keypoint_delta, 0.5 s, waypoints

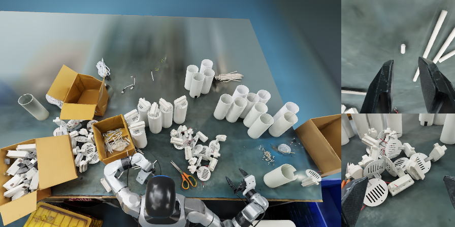R 350 942 242, -44 29 85, 89 6 44, 82. L -81 1087 298, 10 99 13, -82 1 58, 24. Camera 1123, 2 84 54, 100 -3 0

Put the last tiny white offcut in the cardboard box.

R500500500 L500520499498500502505499497
